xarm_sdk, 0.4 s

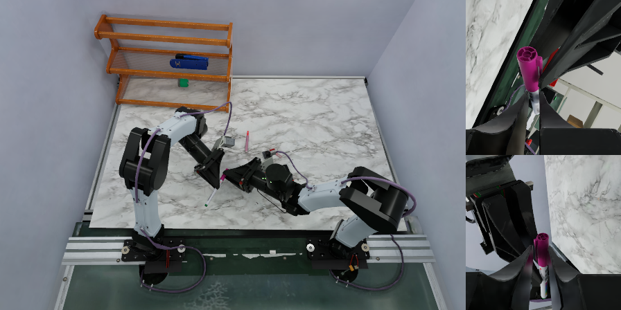R 215 61 125, 59 78 -24, -11 -21 -97, 14. L 177 95 124, -56 -66 -51, -26 -44 86, 11. Camera -171 52 941, 49 -1 -87, -1 -100 1
right.set_servo_cartesian([215.2, 61.3, 124.7, -103.7, -2.4, -36.5])
right.set_gripper_position(142)
left.set_servo_cartesian([177.3, 95.5, 123.6, 120.5, 4.5, -37.5])
left.set_gripper_position(105)

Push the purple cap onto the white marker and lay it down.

right.set_servo_cartesian([186.0, 72.5, 124.4, -103.8, -1.0, -30.9])
right.set_gripper_position(0)
left.set_servo_cartesian([204.4, 80.5, 127.3, 119.3, -4.2, -35.8])
left.set_gripper_position(0)
